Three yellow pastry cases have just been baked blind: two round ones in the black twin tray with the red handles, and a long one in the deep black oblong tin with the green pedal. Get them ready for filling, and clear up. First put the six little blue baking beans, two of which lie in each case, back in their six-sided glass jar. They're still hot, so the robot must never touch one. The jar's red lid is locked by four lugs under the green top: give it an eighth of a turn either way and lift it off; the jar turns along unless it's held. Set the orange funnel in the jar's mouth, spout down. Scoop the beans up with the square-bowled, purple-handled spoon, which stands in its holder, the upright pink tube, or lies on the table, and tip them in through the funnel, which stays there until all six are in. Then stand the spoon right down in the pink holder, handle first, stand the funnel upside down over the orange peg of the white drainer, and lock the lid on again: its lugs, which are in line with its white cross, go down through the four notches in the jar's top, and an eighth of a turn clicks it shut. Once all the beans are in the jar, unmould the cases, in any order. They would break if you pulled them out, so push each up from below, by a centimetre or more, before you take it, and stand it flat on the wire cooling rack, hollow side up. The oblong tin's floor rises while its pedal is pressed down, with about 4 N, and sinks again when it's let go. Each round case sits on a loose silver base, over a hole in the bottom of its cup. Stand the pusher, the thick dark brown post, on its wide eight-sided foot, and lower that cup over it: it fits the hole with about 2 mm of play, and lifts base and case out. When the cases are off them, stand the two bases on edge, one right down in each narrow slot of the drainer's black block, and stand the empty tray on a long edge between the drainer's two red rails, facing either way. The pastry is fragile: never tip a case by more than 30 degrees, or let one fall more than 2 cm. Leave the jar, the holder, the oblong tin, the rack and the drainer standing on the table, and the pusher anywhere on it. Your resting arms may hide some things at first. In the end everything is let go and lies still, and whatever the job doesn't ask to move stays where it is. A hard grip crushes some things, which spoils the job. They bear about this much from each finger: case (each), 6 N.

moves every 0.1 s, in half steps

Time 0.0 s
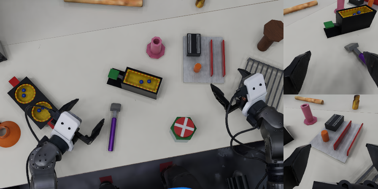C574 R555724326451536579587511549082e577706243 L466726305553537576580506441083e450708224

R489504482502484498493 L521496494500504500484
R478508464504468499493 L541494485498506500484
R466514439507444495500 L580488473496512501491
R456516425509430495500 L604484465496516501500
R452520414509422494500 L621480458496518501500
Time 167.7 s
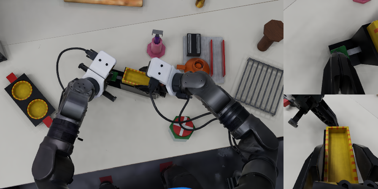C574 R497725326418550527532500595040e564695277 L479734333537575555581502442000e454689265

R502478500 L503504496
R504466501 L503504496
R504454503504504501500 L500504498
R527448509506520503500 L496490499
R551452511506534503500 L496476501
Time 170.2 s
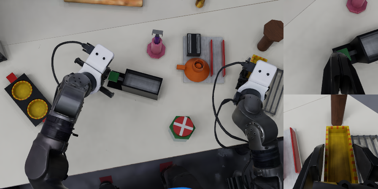C574 R578728332535552578591501459040e572708253 L478725332537576554581502442000e452685266

R501488504
R500492502
R500494502
hold
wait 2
R500506500
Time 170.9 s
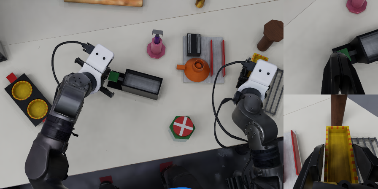C574 R578727333535550579591500459040e572708253 L478724332537576554581502442000e452685266

R500514500
R500520498
R501526496
R501524496
R500524498
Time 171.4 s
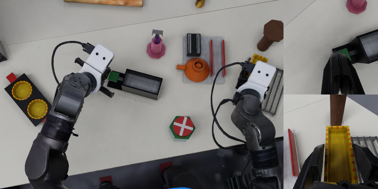C574 R579729333536549579591500459040e572708253 L478724332537576554581502442000e452685266

R498524498
R499524496
R499518496
R499512496
R499508496
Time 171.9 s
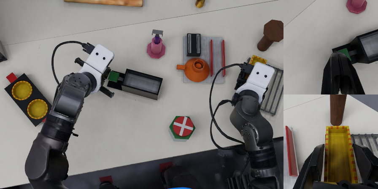C574 R579731333536549579591500458040e571709252 L478724332537576554581502442000e452685266

R499508496
R499508496
R499508496
R500506498
R500504498
R500504498
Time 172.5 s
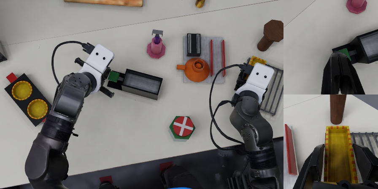C574 R579732333536550579591500458040e571709252 L478724332537576554581502442000e452685266

hold
hold
hold
R500500500500498500515
R500500500500498500515
R500500500500500500510
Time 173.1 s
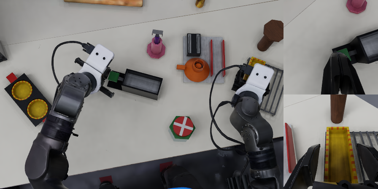C574 R579732332535550579591500459054e571709252 L478724332537576554581502442000e452685266

hold
hold
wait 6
R494490487
R489480472
R484466463
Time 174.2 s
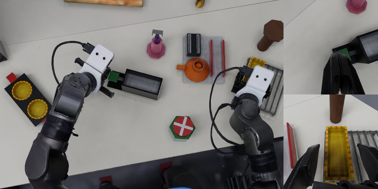C574 R578730330536550579591500459055e571709251 L478724332537576554581502442000e452685266

R482456462502500500500
R501462506511502496500
R522472549522504492500
R544482583529506487500
R553486593529506483500
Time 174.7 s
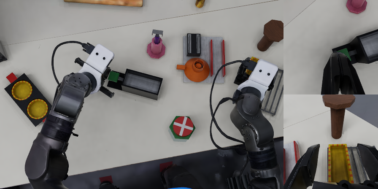C574 R580722337539538584590502457055e571708253 L478725332537576554581502442000e452685266

R547490579525506484500
R540496562519504485500
R525500531510502490500
R510502512505500495500
hold
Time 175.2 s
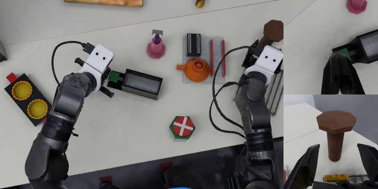C574 R587721347543526586589501455055e569707261 L478725332537576554581502442000e452685266

hold
hold
hold
hold
R504506513
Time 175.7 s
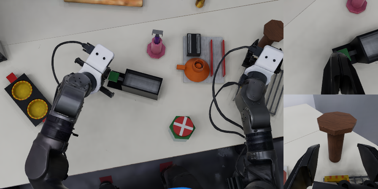C574 R587721348543525587589501455055e569707261 L478725332537576554581502442000e452685266

R510510526
R514512535
R516512533
R517512531
R517510529
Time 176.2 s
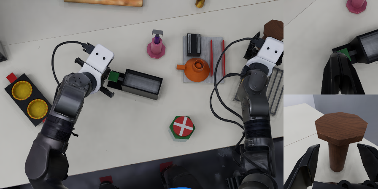C574 R589724354543526587590501455055e566704267 L478725332537576554581502442000e452685266

R513506519
R509502508
R504496503
R501490504
R501490504
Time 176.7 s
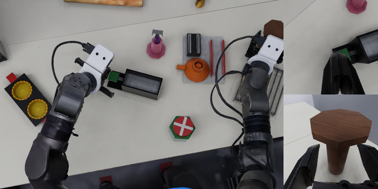C574 R590725356543526586589501455055e565703270 L478725332537576554581502442000e452685266

R501490504
R500492502
R500496502
hold
hold
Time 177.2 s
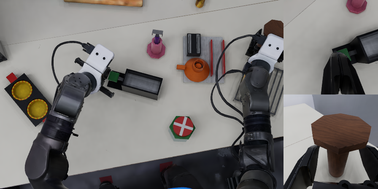C574 R590724356543525587589501455055e566702270 L478725332537576554581502442000e452685266

hold
hold
R500500500498500500462
R500500500498500500462
R500500500500500500476
R498500500500500500487
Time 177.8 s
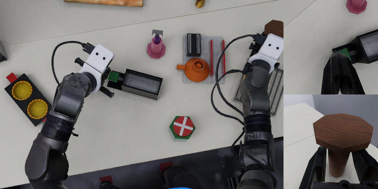C574 R590724356543526587590500456032e566702270 L478725332537576554581502442000e452684266

R498500500500500500486
R498500500500500500486
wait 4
R500484500 L503478496496502497540
R500468498 L506456491493502495540
R496452497500498498490 L516418480484506485540
R497446495503498496490 L521396471477508480522
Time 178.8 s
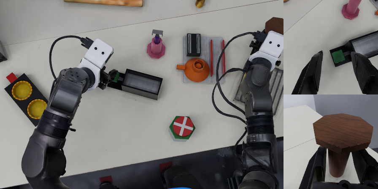C574 R589719356542525587590499456032e567703268 L480714331541576550580496440048e452678268

R476456488509490481490 L529382460466510472509
R457470478514484468490 L533388449456512464500
R432476470521474451490 L537402438446512458500
R416470469526466442490 L536414433441514455500
R407470465528462436490 L532464443446512460500
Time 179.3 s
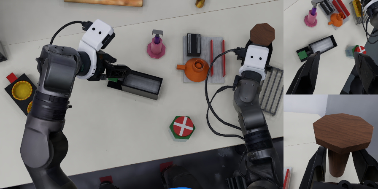C574 R578715350531506595593476471032e571706260 L490689321567571519565456438053e457660272

R403470463528460434490 L517508458455508470500
R403470461528460434490 L504524476473502483500
R406474459528460434490 L499514492489500494500
R406478457526460435490 L494508499
R406482455526460435490 L494508499
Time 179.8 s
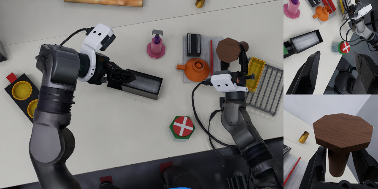C574 R558709342497480598577438489032e574706254 L492691317575566507558441444053e461660274

R404484455526462435490 L494506499
R404488455524462435490 L496504499
R407490453524464435490
R411492454524466433490
R411492454524468433490
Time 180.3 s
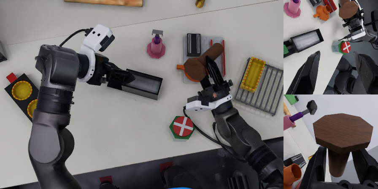C574 R536706332457475587542409494032e579702255 L491691317575566508558441444053e460660273

R409492454526468433490
R409488454528470434490 Le500488498
R406490455528472434490 Le500488498
R407490453530474434490e499492516
R407492453532474435490
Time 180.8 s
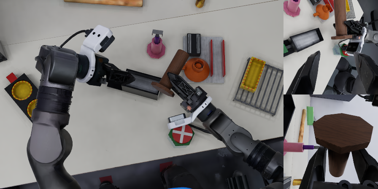C574 R514704321427488568498402480032e580698259 L491692317575566507558440445053e460659273

R407490453536478435490
R404488455538480436490
R423490464534486447490
R438492471530488458490
R468498486516496476490
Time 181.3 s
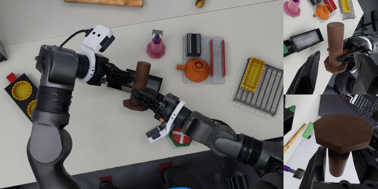C574 R495702312416506554466417456032e577697266 L491691317574566507558441444053e460659273

R487498496508500489490
R501498504
R503494507
R503494509
R503494509
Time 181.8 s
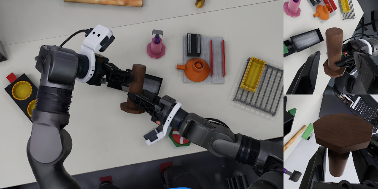C574 R494702311416508554463419454032e576697266 L491691317574566507558441444053e460658273

R503494509
R503496507
R503498505
hold
hold
